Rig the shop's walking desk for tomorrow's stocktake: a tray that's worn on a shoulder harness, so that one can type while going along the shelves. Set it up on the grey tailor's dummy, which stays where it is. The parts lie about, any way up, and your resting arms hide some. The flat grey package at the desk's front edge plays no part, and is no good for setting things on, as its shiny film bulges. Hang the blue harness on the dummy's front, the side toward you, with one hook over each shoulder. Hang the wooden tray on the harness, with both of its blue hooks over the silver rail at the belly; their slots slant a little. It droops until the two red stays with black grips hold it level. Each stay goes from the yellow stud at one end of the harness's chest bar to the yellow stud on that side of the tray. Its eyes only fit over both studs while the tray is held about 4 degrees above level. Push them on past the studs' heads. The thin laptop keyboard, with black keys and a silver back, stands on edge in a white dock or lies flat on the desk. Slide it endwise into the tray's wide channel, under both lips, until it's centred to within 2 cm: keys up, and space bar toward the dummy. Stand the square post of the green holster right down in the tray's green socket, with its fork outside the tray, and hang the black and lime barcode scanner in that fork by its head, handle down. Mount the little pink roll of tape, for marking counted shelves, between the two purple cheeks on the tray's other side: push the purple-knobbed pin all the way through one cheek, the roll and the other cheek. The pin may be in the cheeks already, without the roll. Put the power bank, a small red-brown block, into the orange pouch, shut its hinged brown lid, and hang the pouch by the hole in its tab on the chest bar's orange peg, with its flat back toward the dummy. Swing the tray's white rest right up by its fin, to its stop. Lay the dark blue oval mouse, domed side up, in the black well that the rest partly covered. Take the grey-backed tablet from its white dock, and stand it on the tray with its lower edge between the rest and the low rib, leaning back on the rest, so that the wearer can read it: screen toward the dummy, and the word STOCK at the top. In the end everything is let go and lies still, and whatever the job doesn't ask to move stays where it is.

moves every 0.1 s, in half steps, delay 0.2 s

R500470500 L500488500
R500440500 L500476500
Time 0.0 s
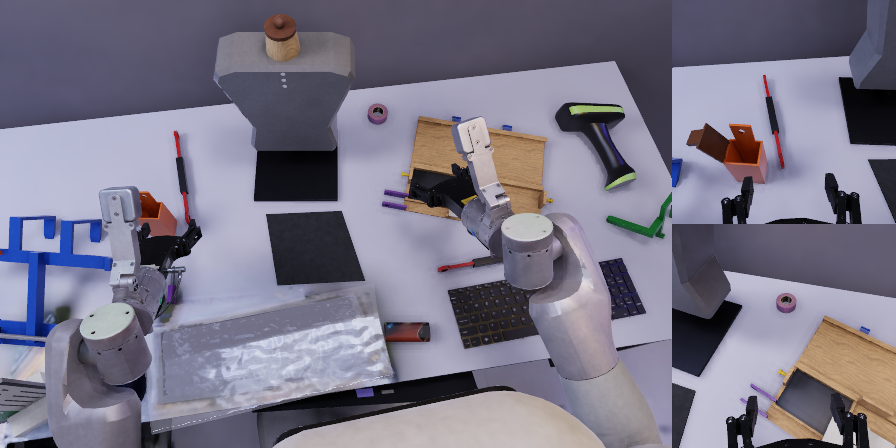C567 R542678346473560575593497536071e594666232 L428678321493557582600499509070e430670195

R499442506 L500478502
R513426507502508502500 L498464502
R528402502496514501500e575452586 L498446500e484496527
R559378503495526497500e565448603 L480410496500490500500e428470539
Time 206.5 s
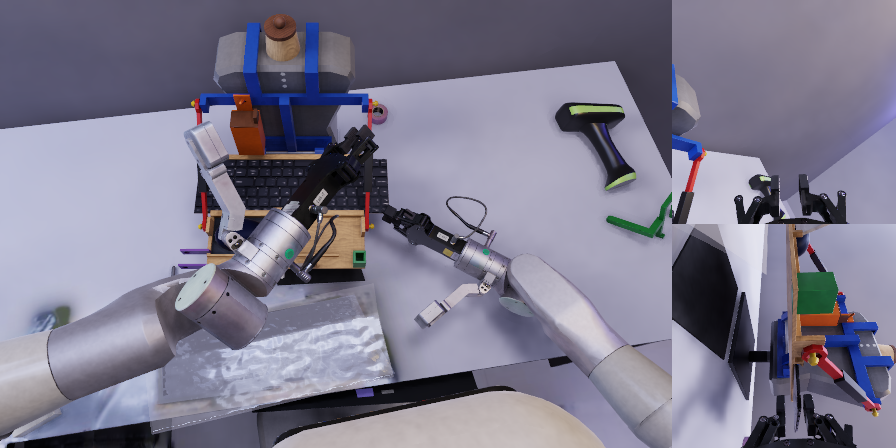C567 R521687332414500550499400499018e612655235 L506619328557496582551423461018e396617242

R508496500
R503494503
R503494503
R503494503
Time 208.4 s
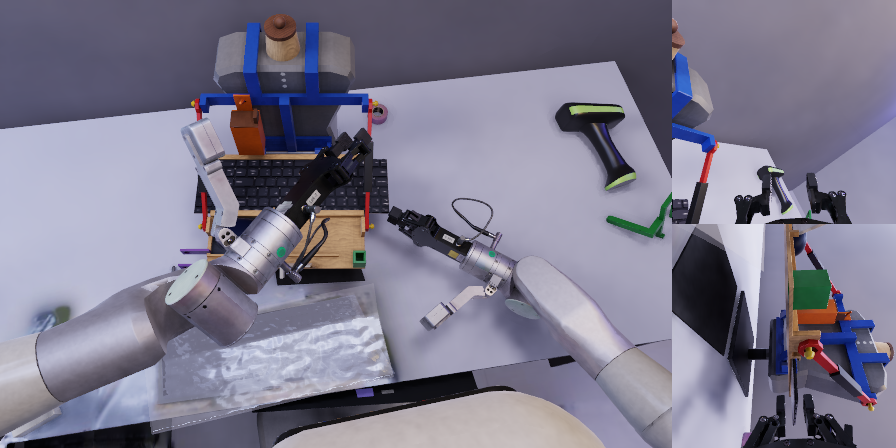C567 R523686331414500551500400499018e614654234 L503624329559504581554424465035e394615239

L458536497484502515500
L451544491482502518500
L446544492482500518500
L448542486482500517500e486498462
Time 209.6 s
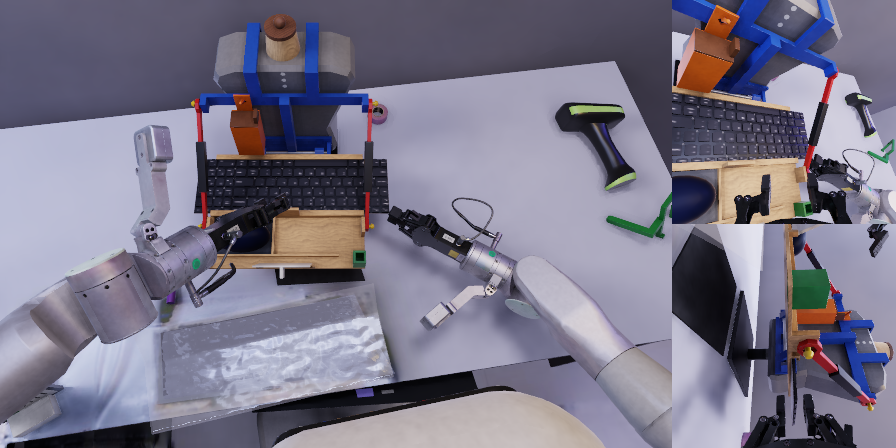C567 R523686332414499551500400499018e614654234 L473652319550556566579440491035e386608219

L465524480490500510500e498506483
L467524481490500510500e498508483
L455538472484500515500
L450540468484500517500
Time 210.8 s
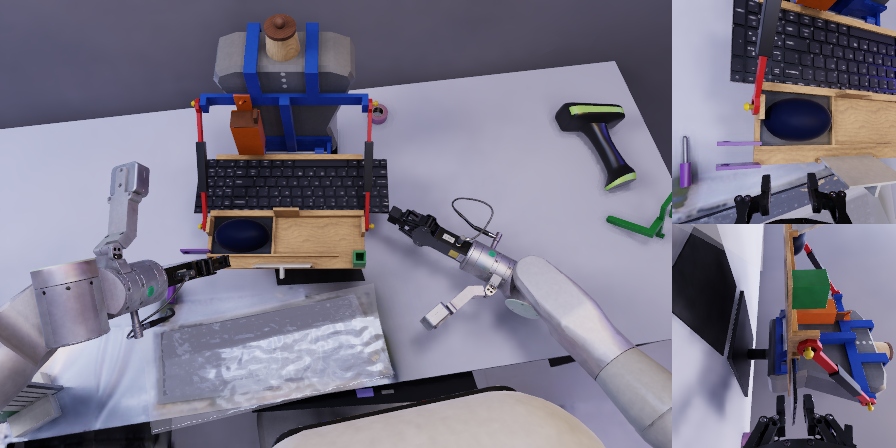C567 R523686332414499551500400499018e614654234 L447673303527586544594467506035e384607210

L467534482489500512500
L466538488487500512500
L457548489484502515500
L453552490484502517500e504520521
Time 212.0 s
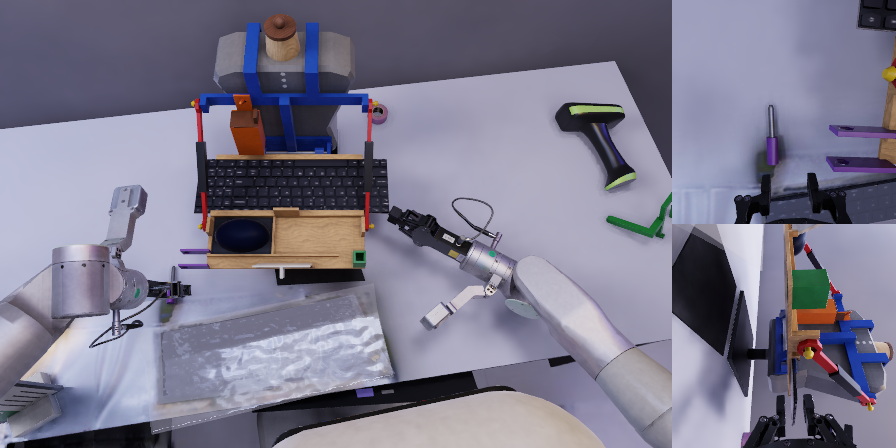C567 R523686332414499551500400499018e614654234 L425695296503598520599495510035e386611217

L492514498497500503500
L495514497495500503500
L492514498495500505500
L494510499
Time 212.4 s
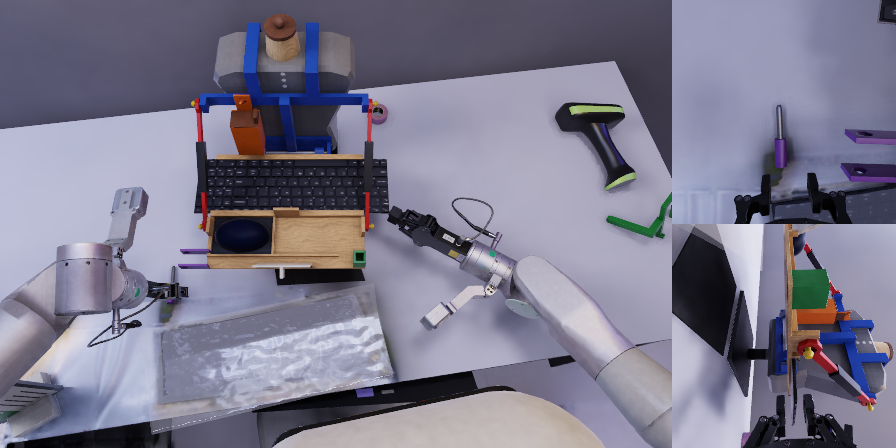C567 R523686332414499551500400499018e614654234 L423697296500598518600498510035e386612218

L500506498
hold
hold
hold
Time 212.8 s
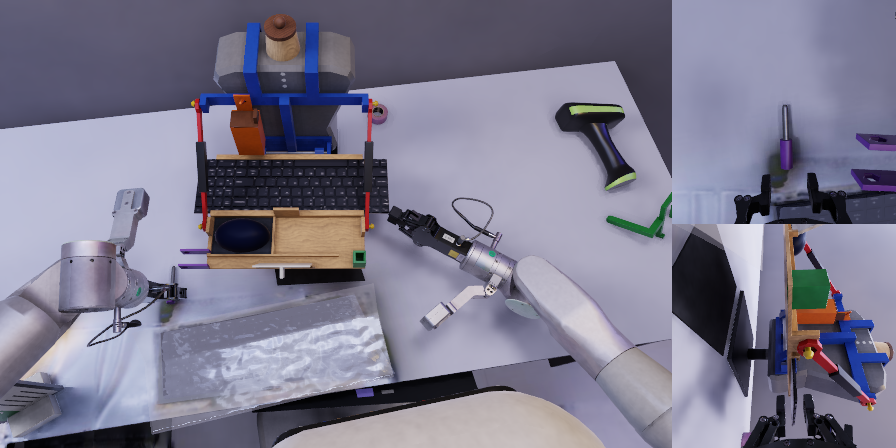C567 R523686332414499551500400499018e614654234 L422699296498599517600500510035e386612220

L502518500
L500534502
L500538500
L500534502
L499532504
L500532502
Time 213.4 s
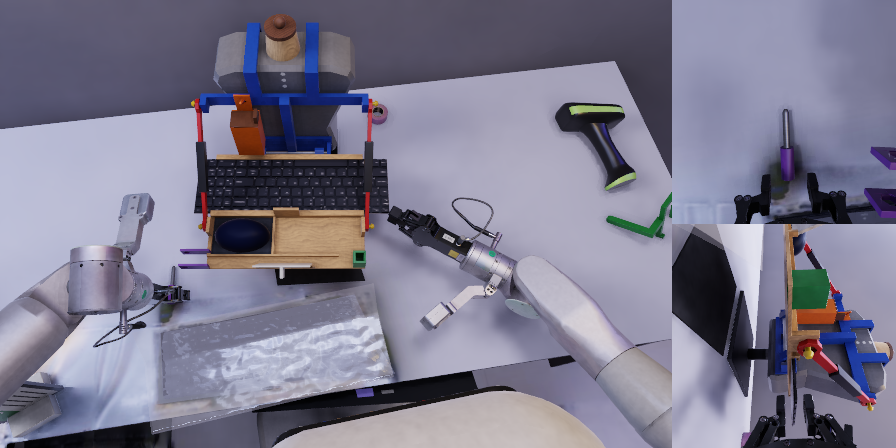C567 R523686332414499551500400499018e614654234 L422704296498599517600500509035e387614221

L502518500498500500464
L502506498498500500464
L500500500500500500478
L500500502500500500488
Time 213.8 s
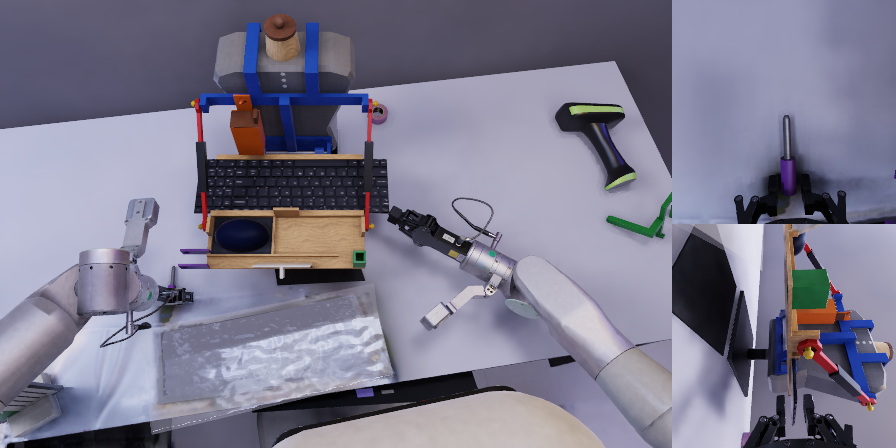C567 R523686332414499551500400499018e614654234 L422709297499599516600500509018e387616222

L500500502500500500488
L500500500500500500488
L500472500
L500444500
L498454508
L498482508
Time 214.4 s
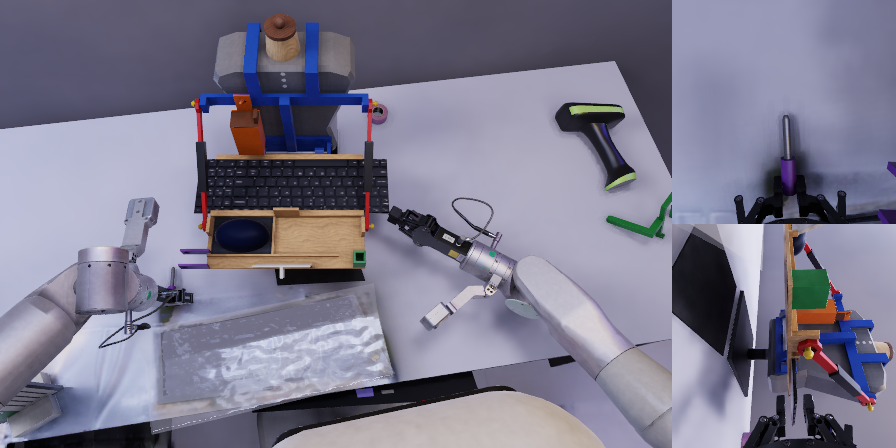C567 R523686332414499551500400499018e614654234 L422706296499599515600500509013e387615222

hold
hold
L501492496503500495490
L506486491506500491490
L508482481509500486490
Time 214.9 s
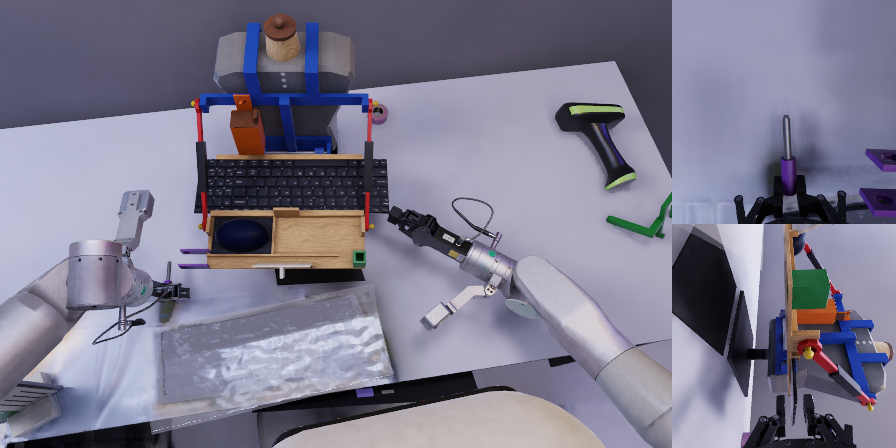C567 R523686332414499551500400499018e614654234 L422702297499599516600499509013e387613220

L515480477513500480490
L520476464514500474490
L528472455515502469490
L513482470509500479490
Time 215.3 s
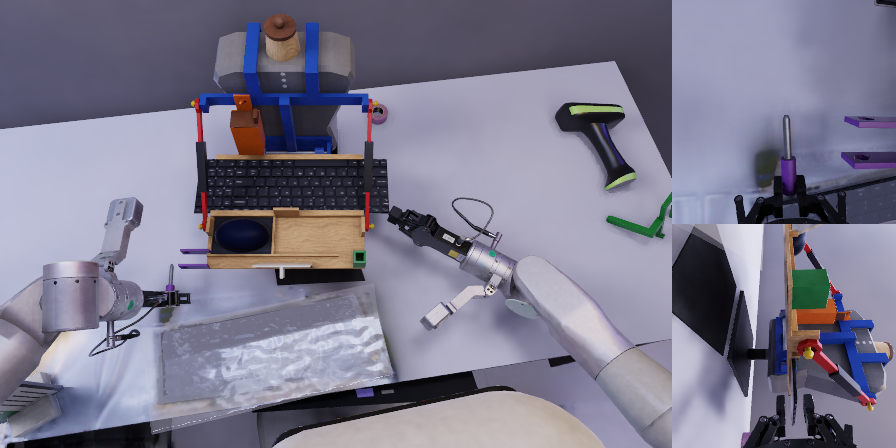C567 R523686332414499551500400499018e614654234 L426698293512596524599486508013e385611211

L515480470509498479490
L534468465513502468490
L531462478516502467490
L528462502516500467490
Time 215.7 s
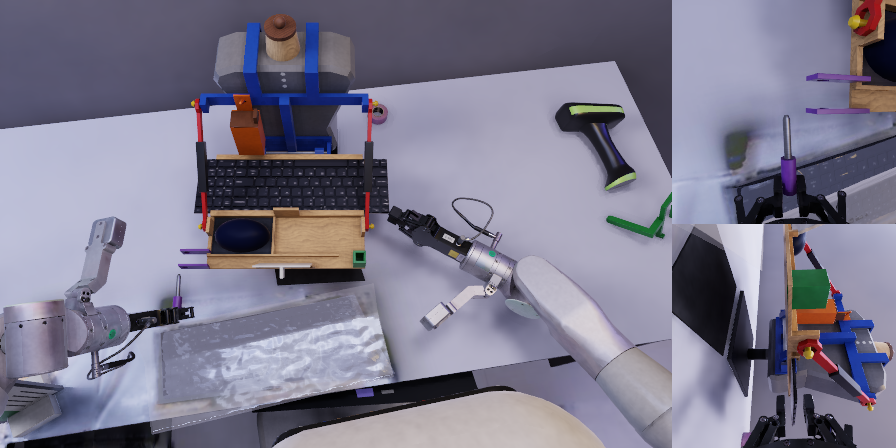C567 R523686332414499551500400499018e614654234 L432693287532589532594465504013e385607198

L515478505508500481490
L496498501
hold
hold
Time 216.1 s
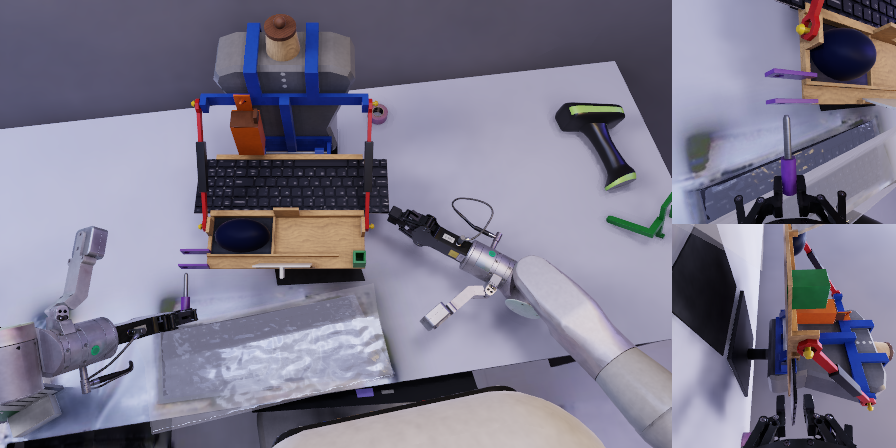C567 R523686332414499551500400499018e614654234 L437687286547579538586449499013e385604191

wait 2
L498500500496502499490
L496498501494506501490
L494494511492510500490
L493492515488510499490
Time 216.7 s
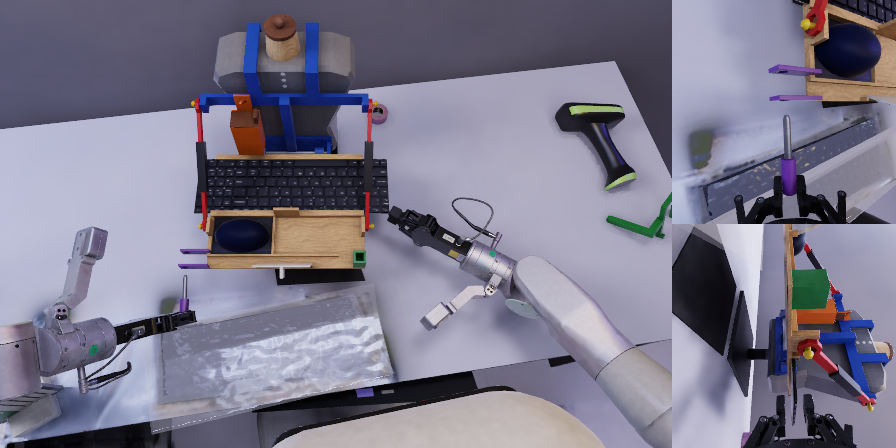C567 R523686332414499551500400499018e614654234 L436688285548580536586449500013e385604192

L496494520494506501490
L499496522
L500498516
L500496516
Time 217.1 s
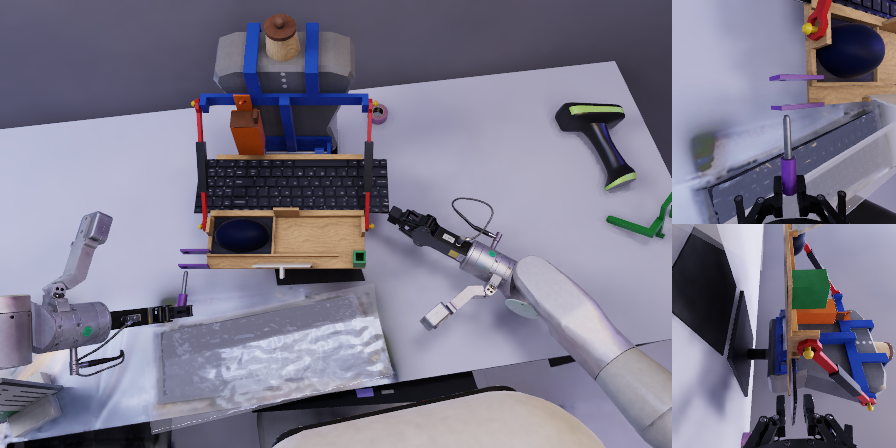C567 R523686332414499551500400499018e614654234 L435687287549582528586449498013e385606197

L500496516
L500500500500500500490
L500500500
hold
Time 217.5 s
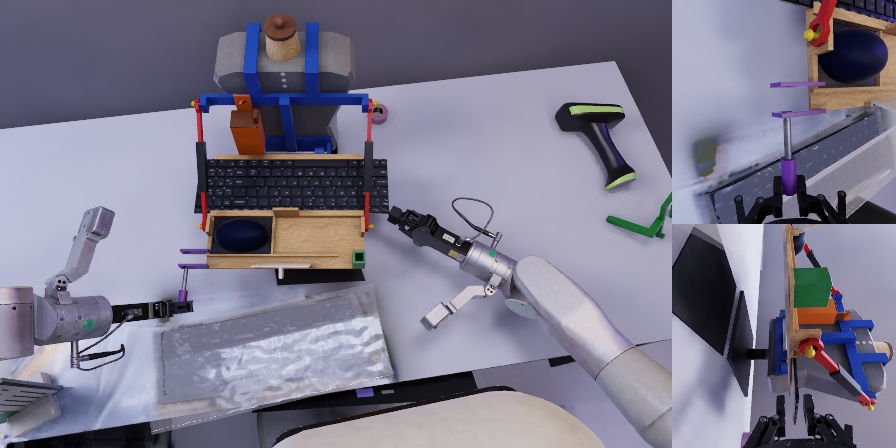C567 R523686332414499551500400499018e614654234 L435687289549583527586449498013e384607199

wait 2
L498498500
L498496498
L500496502
L501496506
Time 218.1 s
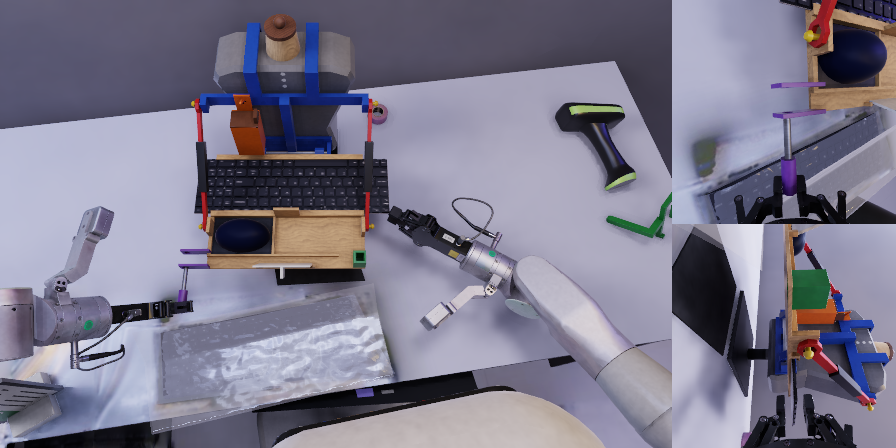C567 R523686332414499551500400499018e614654234 L435687289549583527586449498013e384607199

L501498513
L501498515
L500498510
L500498510
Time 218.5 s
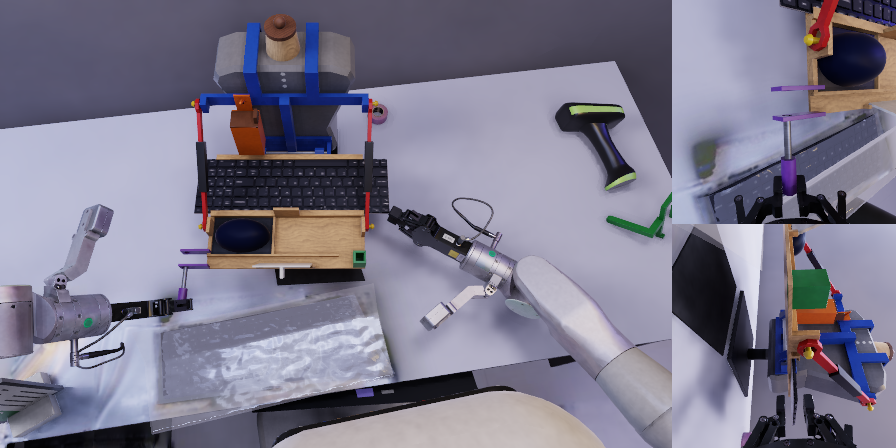C567 R523686332414499551500400499018e614654234 L435687290550582527586449498013e384607200

L501498515
L501500515
L501500515
L499500514
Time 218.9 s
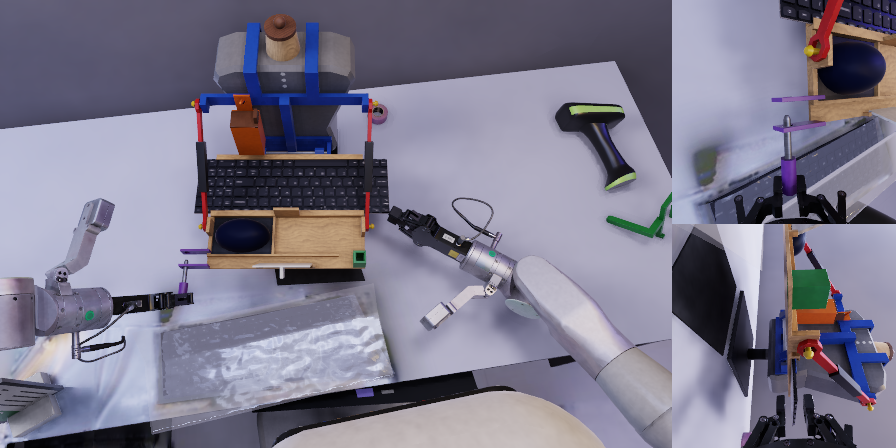C567 R523686332414499551500400499018e614654234 L435687292550582528586449498013e384608202

L500500500
L500500500
hold
hold
